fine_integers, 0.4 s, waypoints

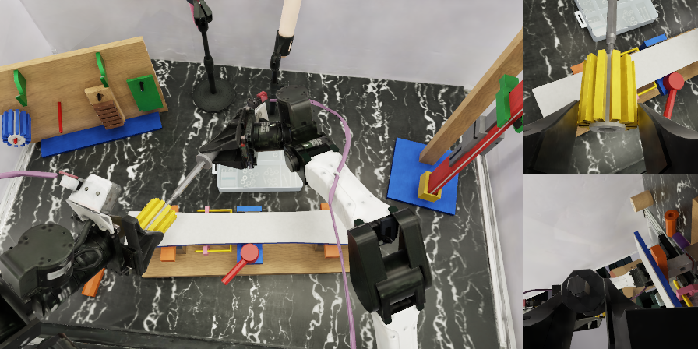R 408 86 203, -6 98 -19, -33 -20 -92, 22. L 227 162 259, 79 -39 -47, -33 -92 22, 54. Camera 57 -41 893, 41 3 -91, 10 -100 1
40796,8597,20309,-17541,2566,2946,2225,22694,16181,25913,24099,-2553,13621,5366

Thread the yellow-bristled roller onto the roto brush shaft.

40702,8650,20285,-17578,2579,3041,0,23008,16024,25821,23939,-2754,13722,1308
